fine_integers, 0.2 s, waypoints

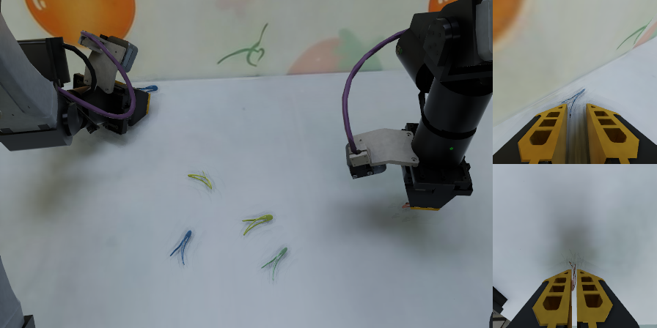R 237 -208 41, -4 0 -100, 99 -16 -4, 3. L 494 169 14, 72 -53 -44, -58 -82 4, 20. Camera -113 36 530, 65 -5 -76, -7 -100 0
23675,-20842,4053,-23713,-20256,433,255,49428,16890,1417,23003,-7039,14115,2042

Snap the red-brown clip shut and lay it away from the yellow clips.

24338,-21908,2516,-20735,-23555,136,0,49783,16815,1078,22927,-7235,14444,2060
